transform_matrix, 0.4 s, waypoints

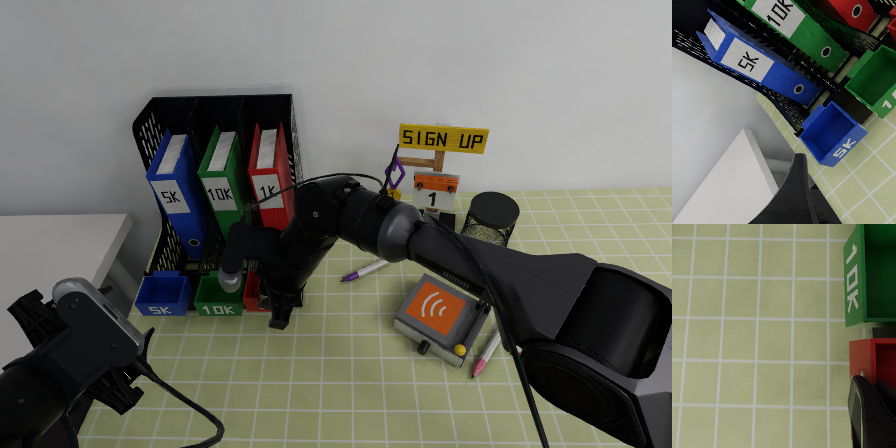R 308 148 112, 0 48 -88, 100 0 0, 2. L 233 287 210, 84 0 -54, -44 -59 -68, 59. Camera 23 24 591, 67 4 -74, 0 -100 -5
right matrix: -0.003 1.000 -0.003 0.308 0.878 0.004 0.479 0.148 0.479 -0.002 -0.878 0.112; gripper: 0.002
left matrix: 0.318 -0.442 0.839 0.233 -0.808 -0.590 -0.005 0.287 0.497 -0.676 -0.545 0.210; gripper: 0.059

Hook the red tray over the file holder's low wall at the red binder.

right matrix: -0.005 1.000 0.002 0.312 0.875 0.003 0.484 0.150 0.484 0.004 -0.875 0.102; gripper: 0.000
left matrix: 0.323 -0.432 0.842 0.233 -0.802 -0.598 0.001 0.287 0.503 -0.675 -0.539 0.211
